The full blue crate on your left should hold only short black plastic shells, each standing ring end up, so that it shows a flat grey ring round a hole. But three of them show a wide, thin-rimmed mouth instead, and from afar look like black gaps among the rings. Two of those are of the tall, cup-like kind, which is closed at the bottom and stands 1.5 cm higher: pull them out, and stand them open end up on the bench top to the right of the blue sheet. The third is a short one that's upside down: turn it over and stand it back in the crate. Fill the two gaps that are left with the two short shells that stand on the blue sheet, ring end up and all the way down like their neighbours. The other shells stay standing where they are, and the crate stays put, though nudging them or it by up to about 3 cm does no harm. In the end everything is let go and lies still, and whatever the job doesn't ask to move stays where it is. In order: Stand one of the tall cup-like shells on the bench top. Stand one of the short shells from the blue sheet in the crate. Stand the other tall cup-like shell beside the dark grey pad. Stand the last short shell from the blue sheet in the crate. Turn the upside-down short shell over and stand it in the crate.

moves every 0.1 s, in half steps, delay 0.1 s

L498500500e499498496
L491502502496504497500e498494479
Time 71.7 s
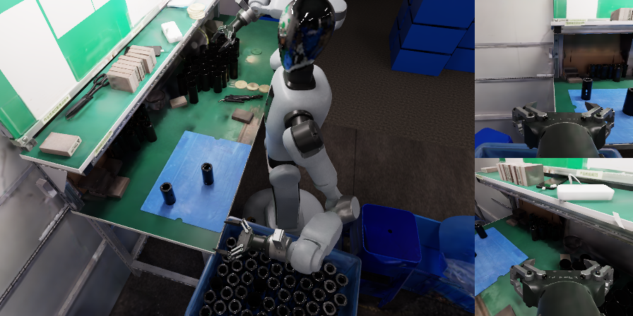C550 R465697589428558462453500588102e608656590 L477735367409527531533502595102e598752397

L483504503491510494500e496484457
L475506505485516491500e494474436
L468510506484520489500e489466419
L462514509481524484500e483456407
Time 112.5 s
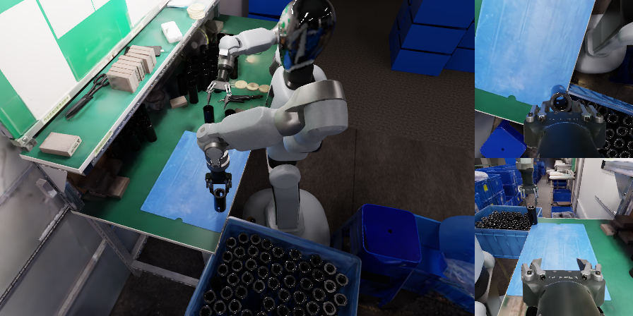C550 R467725504482554418402498520075e556689620 L487742397498600497600502501046e551611376

R434488394 L551504377502480500490
R448496385498498500500 L551502377502478500490
R472506375 L549502377502478500490
R487514372 L548502375502478500490e559520489
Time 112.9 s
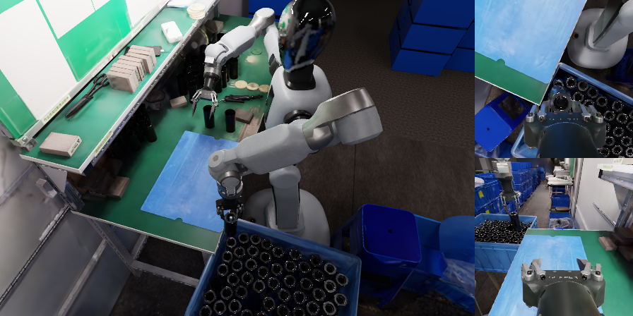C550 R454723481480551417402498522075e526677617 L497743373499600498599501515046e566614373

R506518367 L548500371500478500490e551520489
R518520367 L546502372500478502490
R525522366e370494421 L546502372500478502490
R523522366e372504409 L546502370500478502490
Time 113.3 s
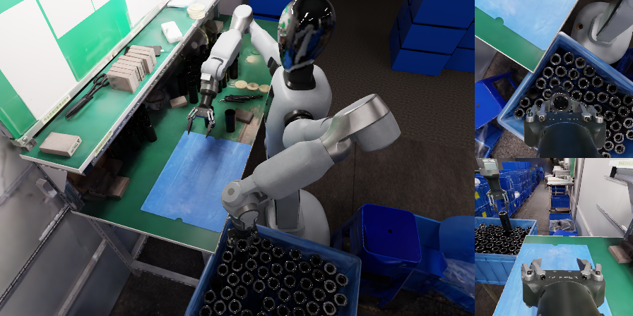C550 R455726455481552417402498521075e499671605 L507743348499600498596502529046e573617371

R519518375 L543522378500480500490
R515516385 L541540386500482500490
R510512414 L529572422502488500490
R509508441 L520594449500492500490
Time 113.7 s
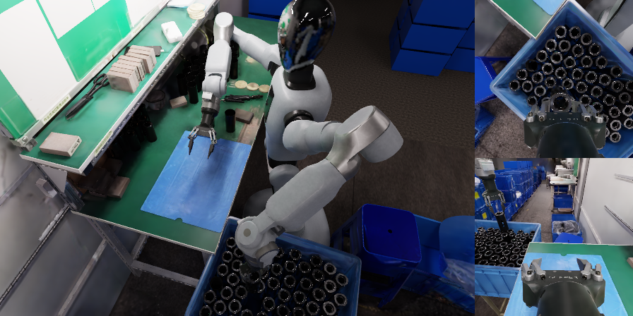C550 R458730433482552417402498520075e480671589 L515751327499600497592502540046e573622366

R501504472 L509584483
R502500490 L505560495
L500528498
L502512500
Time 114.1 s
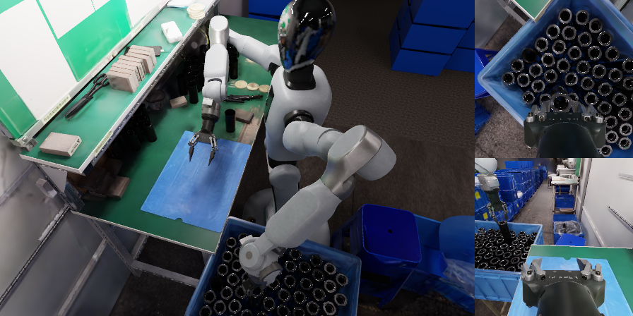C550 R458730430482552416402498520075e476672583 L516764325499600498591501541046e570627360

hold
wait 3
L500514500
L498528500
L500534500
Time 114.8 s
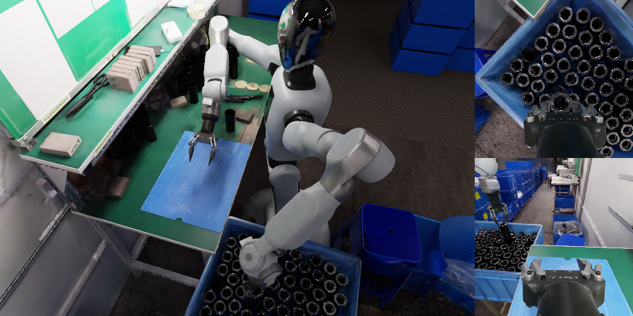C550 R458730430482552416402498520075e476672583 L515767325499600497591502541046e569629358

L500534500
L502534500
L502536500
L502554500
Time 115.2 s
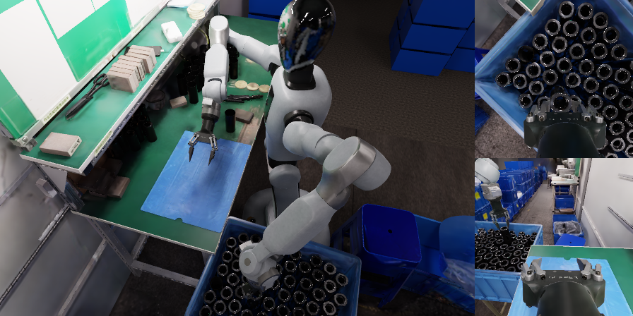C550 R458730430482552416402498520075e476672583 L515774325499600498591502541046e566633354

L500570500
L504576503
L502574498
L502558498
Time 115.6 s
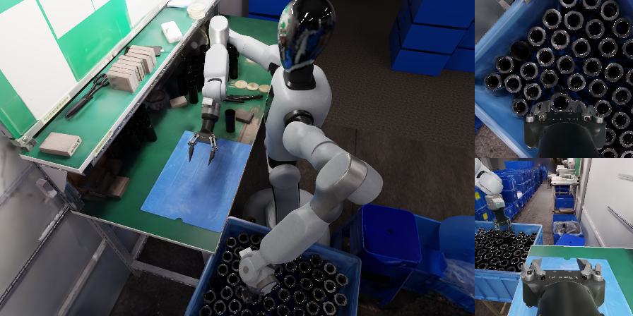C550 R458730430482552416402498520075e476672583 L515790325499600498591502541046e563640349

L502542500
L500526498
L502524500
L500514498500500500514
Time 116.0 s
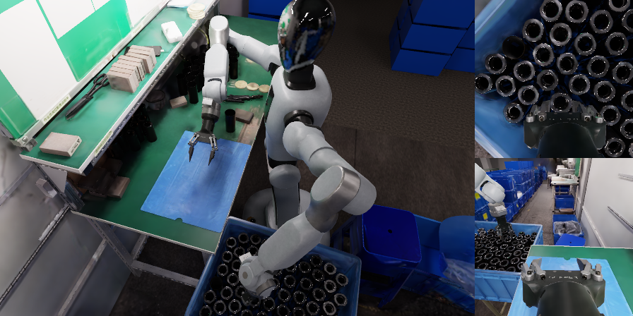C550 R458730430482552416402498520075e476672583 L515795325499600498591502541046e561645346

L500506500500500500507
L500500498500500500505
hold
hold
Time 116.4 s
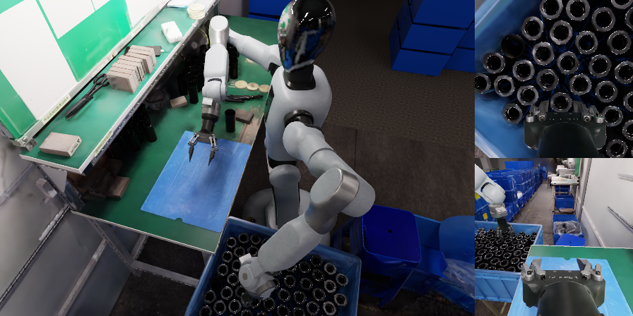C550 R458730430482552416402498520075e476672583 L515796324499600497591502541053e561645346

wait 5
L500484502
L500468502
L492440501
L485424503500498502500
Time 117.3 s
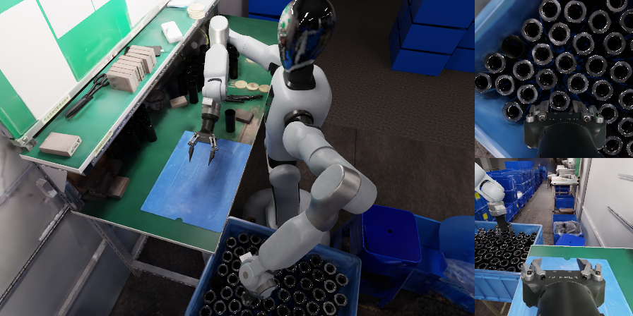C550 R458730430482552416402498520075e476672583 L516790325500600498591501541053e562642348

L461434513500494502505
L440454526500492502505
L413478541500490502500
L398492548500488502500
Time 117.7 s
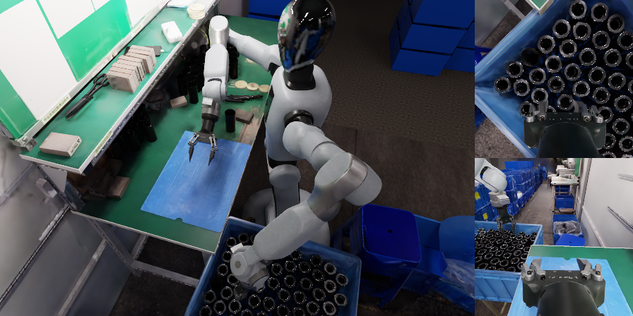C550 R458730430482552416402498520075e476672583 L503780331500600497588501548057e561642348

L391498553500488502500
L394496546500486502500
L414510537500488502500
L434522526500492502500e461550481
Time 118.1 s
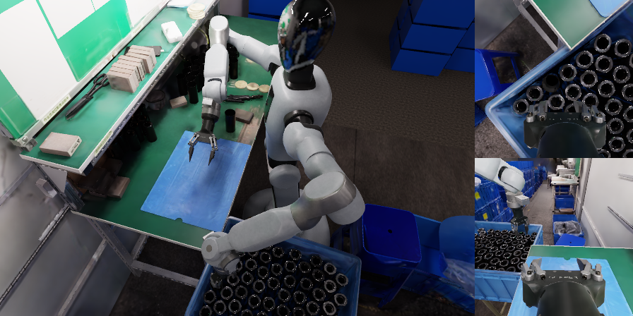C550 R458730430482552416402498520075e476672583 L484782340500600497583502555057e555652343

L467532514e470532488
L485534503
L496522499
L496506499
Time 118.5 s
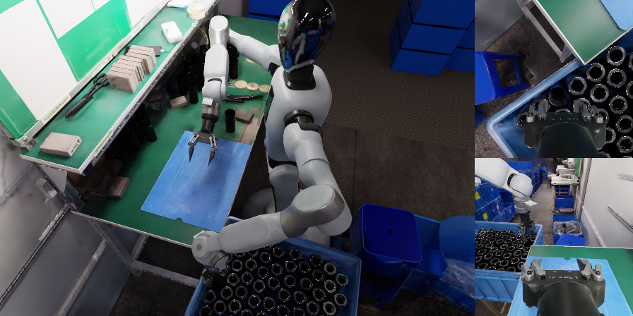C550 R458730430482552416402498520075e476672583 L481787341500600498583502556057e552658340

L495496495
L498498498
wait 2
L496514497500502500500
L494532497500506500500
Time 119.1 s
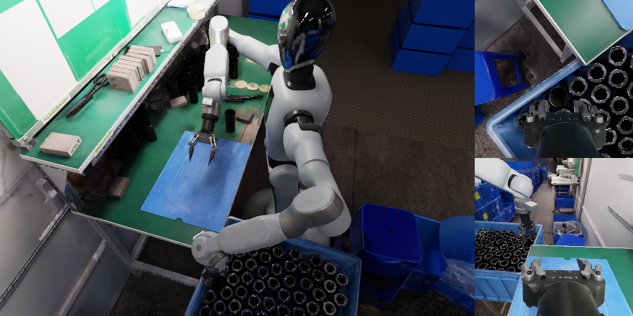C550 R458730430482552416402498520075e476672583 L480788340499600497583503555057e551661340

L498538502
L499532504
L498526502e490512498
L500524500e490508498
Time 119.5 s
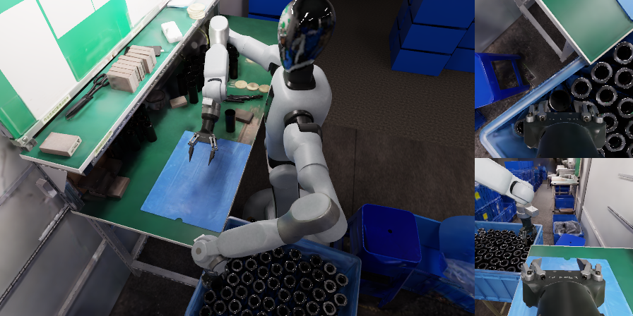C550 R458730430482552416402498520075e476672583 L480795341499600497584502554057e550665339

L500514498500502500473
L498504500500502500473
L498500502502500500480
L500500502502500500484
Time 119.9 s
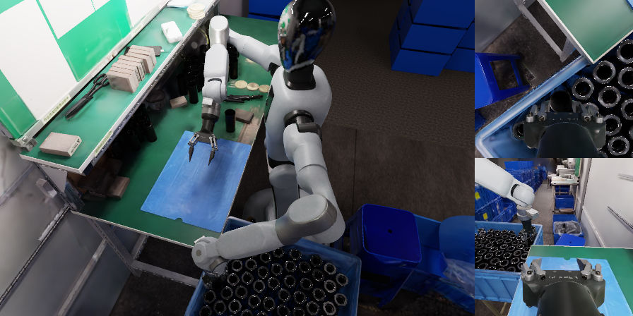C550 R458730430482552416402498520075e476672583 L480796341499600497584502554047e549665339

L500502500500500500484
L500500500500500500484
L500482502
L500462502
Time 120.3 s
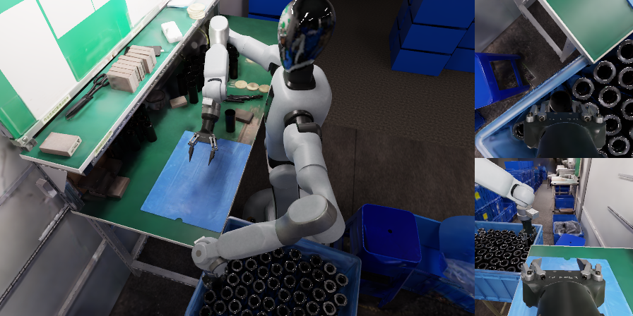C550 R458730430482552416402498520075e476672583 L481795341500600498584501554047e550663339

L496422497
L498396498
L496374497e511392541
L500368500e516396548
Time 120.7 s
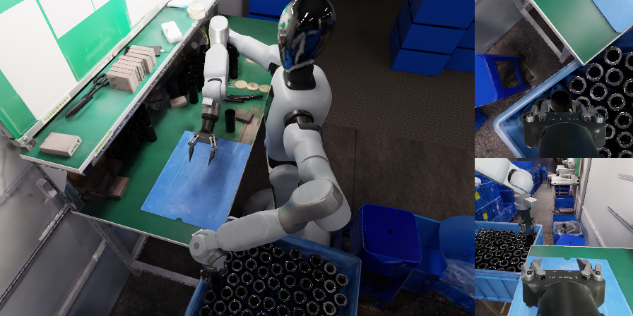C550 R458730430482552416402498520075e476672583 L480776341500600498584501554047e551649344

L501364496
L500366498
L495368507500502502490
L489368516502506502490
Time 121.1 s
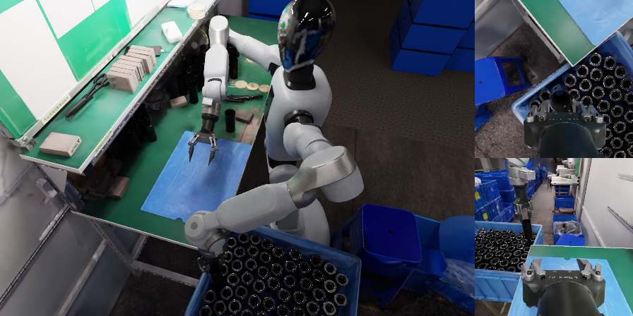C550 R458730430482552416402498520075e476672583 L480746343500600499585501553047e556632353

L481384547509516504490
L472400574513524505490e502458535
L465438599519530506490e485470524
L463466611520534504490
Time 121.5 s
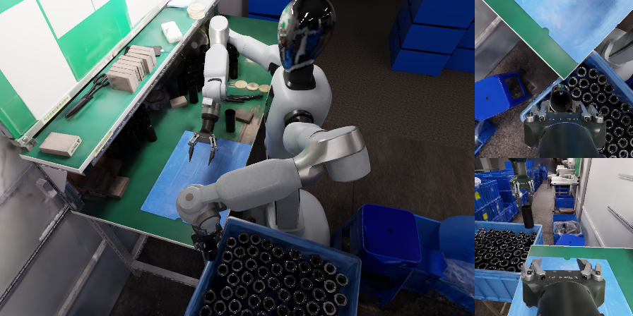C550 R458730430482552416402498520075e476672583 L475728359497599510593499537047e556627357

L468494620522536502490
L465500624524538504490
L467506622526538505490e452504497
L467504622526538505490e440498505
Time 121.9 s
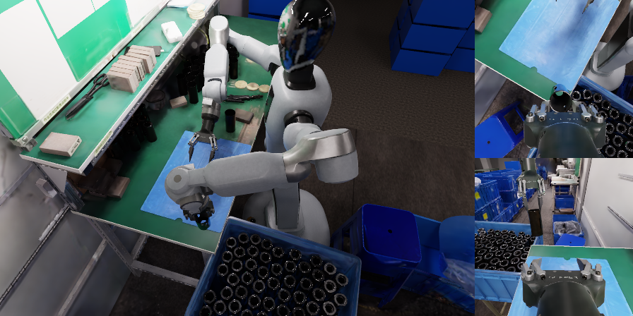C550 R458730430482552416402498520075e476672583 L468728383499596529599497510047e547628357

L468504618522538502490
L466504620522538502490
L465504613522534504490
L468502606522532504490
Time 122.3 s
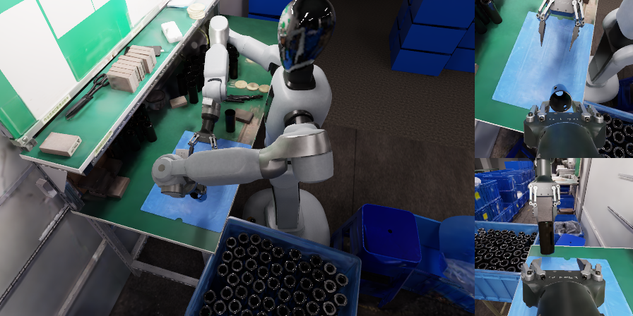C550 R458730430482552416402498520075e476672583 L462729406507590543599500484047e535629358

L475500579516524503490
L482502554510516502490e457490523
L489500526504508503490e476488518
L495502505
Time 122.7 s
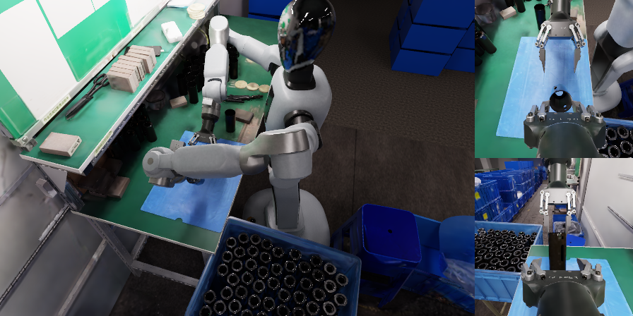C550 R458730430482552416402498520075e476672583 L459729416510587548597503475047e527629360

hold
hold
hold
R496506489
R494512479498500502500
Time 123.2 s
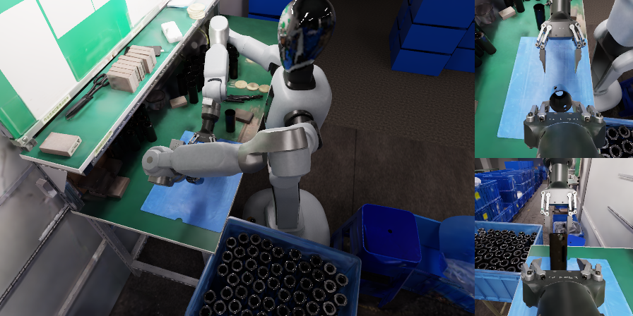C550 R458730429482552416402498520075e475673582 L459729415510587547597503474047e527628361

R490524457
R488536445 Le495486513
R488534445 Le495484515
R488530453
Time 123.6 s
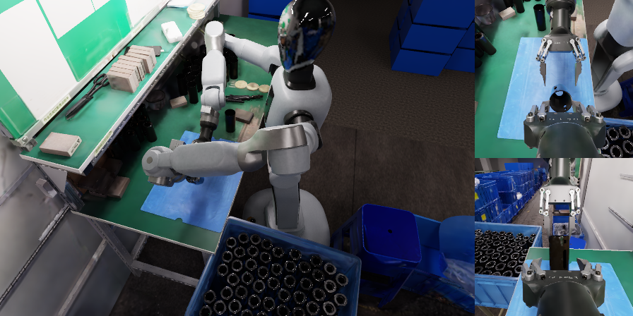C550 R455736419482551416402498520075e470676574 L459729415510588547597503474047e526628362

R488524463
R491520470
R495510485502500500460
R497506493502500500460 Le498488512
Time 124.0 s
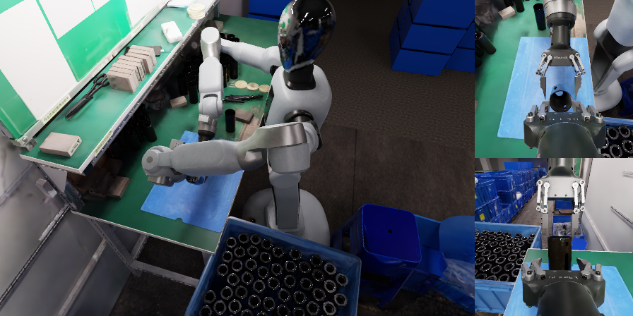C550 R454739415482551416402498520056e467677568 L459729415510587548597503474047e526627363

R498502498500500500464 Le496488511
R500500498500498500483
R500500498500498500484
R500500498500500500484
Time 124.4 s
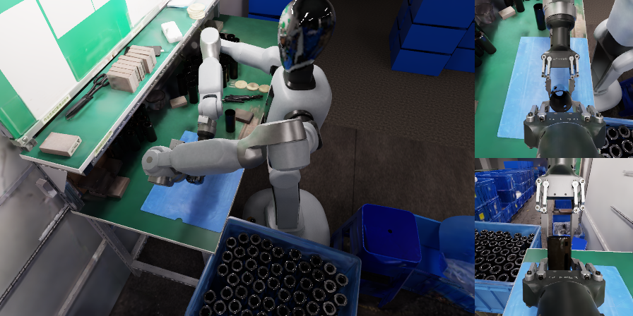C550 R454739415482551416402498520046e467677568 L459729415510588547597503475047e526626364

R502500498500500500484
L500498502500500500520
L500498502500500498520
L500500500500500500517
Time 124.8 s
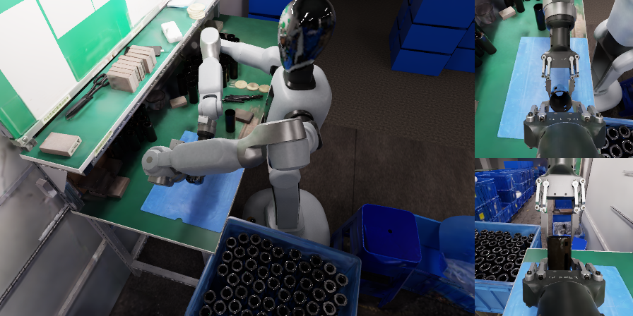C550 R454739414482551416402498520046e467677568 L459729416510587548597503475061e526626364

L502502498500500500505
hold
hold
hold
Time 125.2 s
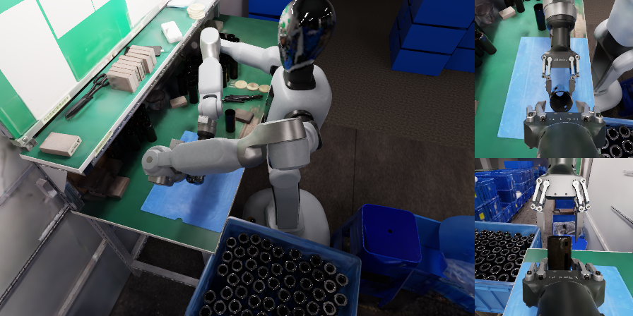C550 R454739414482551416402498520046e467677567 L459728415510587548597503474065e527625364

L498484491
L495468481
R500500500504488521490 L490458476
R500500500511476541490 L490458476
R500502500519462564490 L493474484e503484515
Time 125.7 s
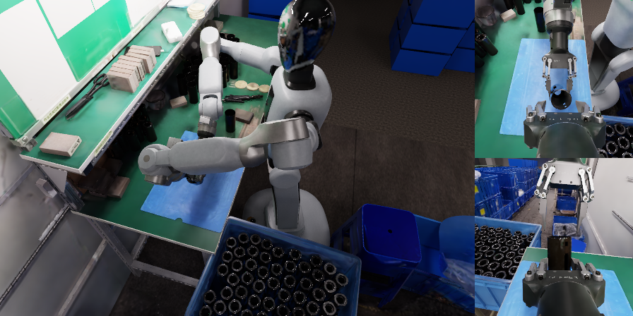C550 R454739414482551416402483511046e467673566 L459722412511587548597502474065e528624364

R498502502521452583490e502438478 L493490495e499482518
R497502504524448588490e505434474
R499504504524448588490
R498500502524448588490
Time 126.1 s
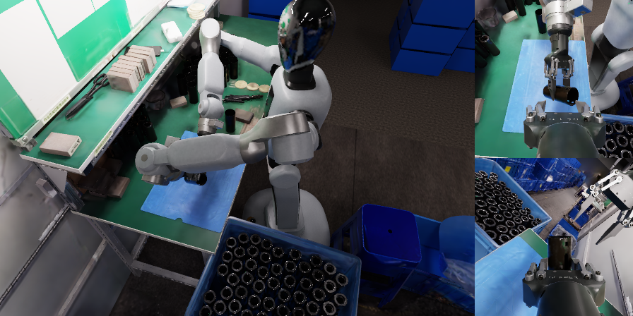C550 R454738414479552417442426468046e468659560 L458721411510587548597503474065e528622367

R497506504524450588490 Le497486518
R497504504524450588490e513438462 Le496482520
R499504504524448588490e515448464
R498502502524450588490
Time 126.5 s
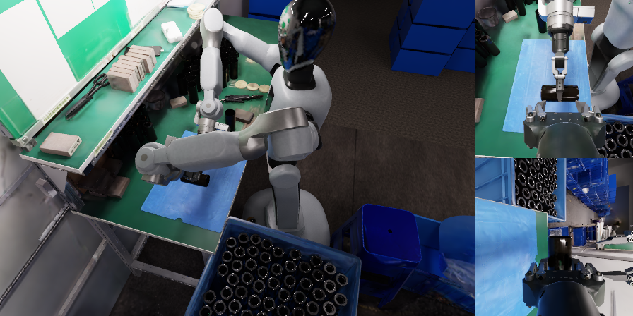C550 R454738414477552418513418444046e471645551 L458721411510587548597503474065e527621368

R498502502524450590490
R500500502524448590490e522450457
R497502506524448588490e518464467 Le496484522
R493500503523450586490 Le496482524
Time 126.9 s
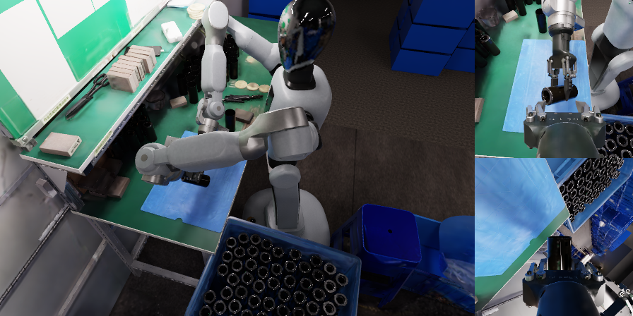C550 R454738414475550417577458452046e476634540 L458721411510587548597503474065e527620369

R496502501522450588490
R495502503519460573490e522470459
R497504506516468556490e506492489
R496496501505486527490
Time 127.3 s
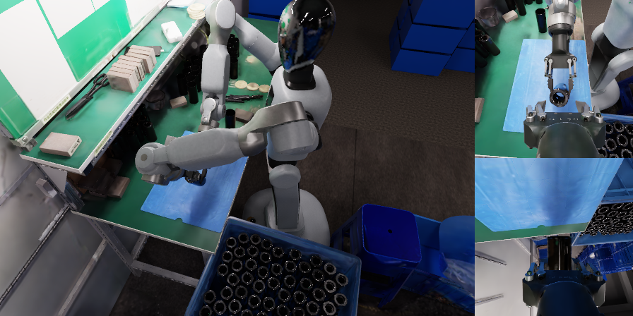C550 R454738414475548416596504474046e480628533 L458721411510587548597503475065e527619371

R496496499501498506490 Le497490514
Le497490514
hold
R498496498
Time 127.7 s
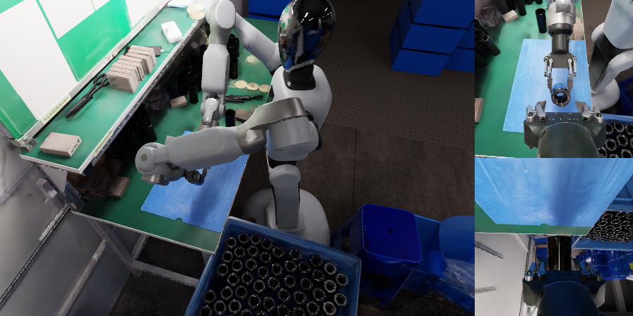C550 R454739414475548416596506474046e480628533 L458721411510587548597503474065e526618372

R498496498
R498496498
R498496498
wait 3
L505512507
L510526512
Re479526535 L515534517
Re473536546 L513532517
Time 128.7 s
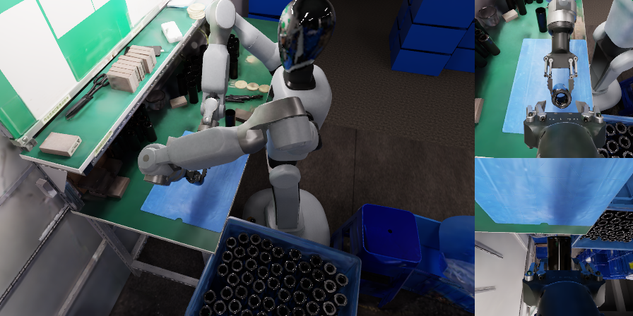C550 R454738414475548416596506474046e479629535 L459725413509587548597504475065e526618373

L512530514
L510528514e486496512
Re482528529 L506518509498500498465e490496512
R500504502e482528531 L506508503498500498465
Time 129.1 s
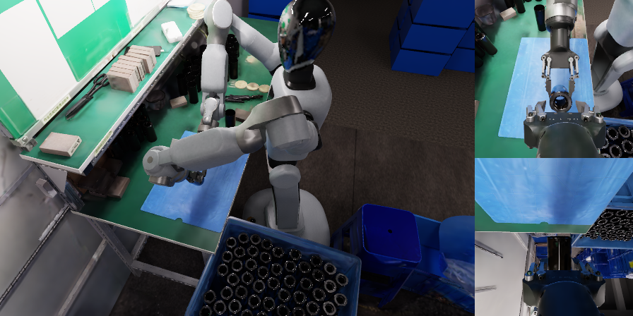C550 R454738414475548416597506474046e477632539 L460729415509587547597503475052e525618373

L502504500500500498474
L502504500500500498485
L502504500500500498485
L504502499500500498485
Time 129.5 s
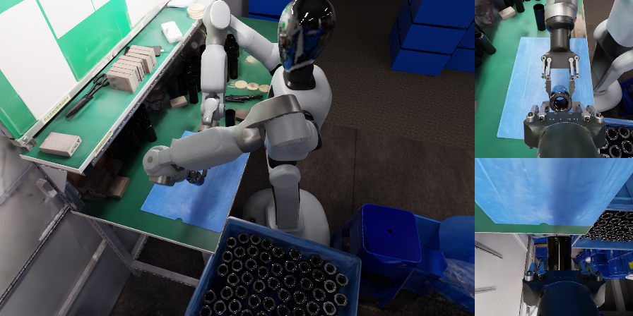C550 R454739414475548416596505474046e476634541 L459729416510587548597503475046e524617374

R498498500500500502532 L504502499
R498498500500500502532 L502502498
R500500500500500500526
R502502500500498500509
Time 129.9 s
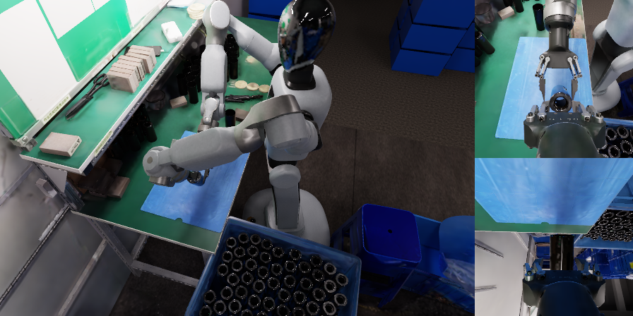C550 R454738414474548416596506474076e476635542 L460729415511587548597502474046e524618374

hold
hold
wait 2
R504494513 L497496483
R507486526 L492492464
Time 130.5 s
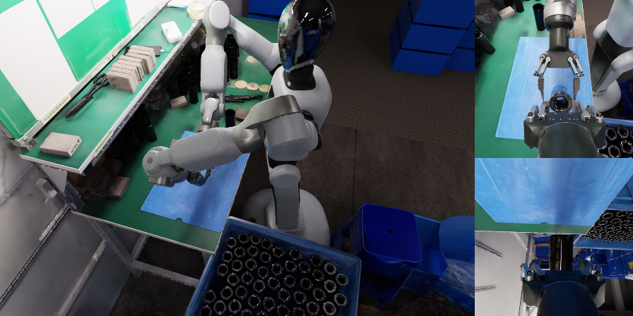C550 R454737415475548416596506474077e477635547 L460729413511587548597502474046e525618373

R515472550e514502580 L497494428494490501490
R520462567e525500604 L504498403488482500490
R521452573 L520504392480472498490
R525452572 L531512390476464498490
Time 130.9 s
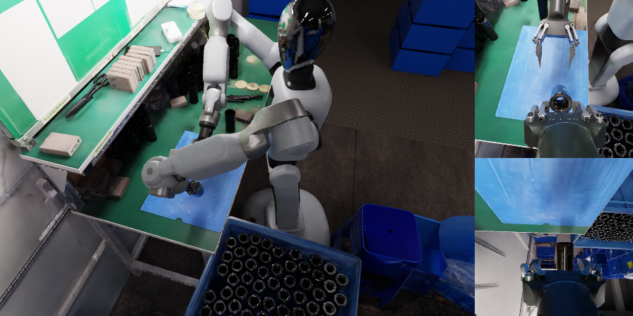C550 R456731426475548416596506474077e481633558 L461729397506591541599500486046e530617371

R520466557 L540516393476464496490
R515476541 L542518392476464496490
R510490520 L538518391476462496490
R505498507 L538516391474462495490
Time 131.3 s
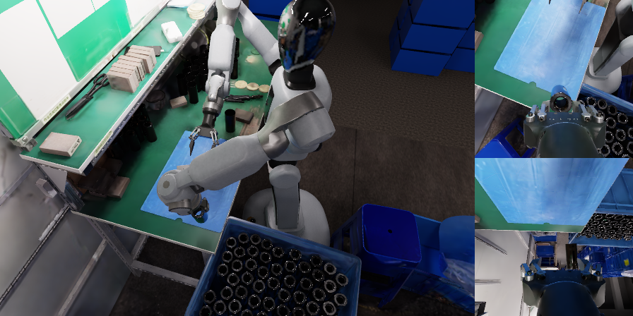C550 R459726435475547416596506474077e488630569 L469733373499597524598496517046e538613374

R504502501 L538516391474464495490
L540516392476464498490
L540520392476464496490e514496503
R504502499 L540520393476464496490
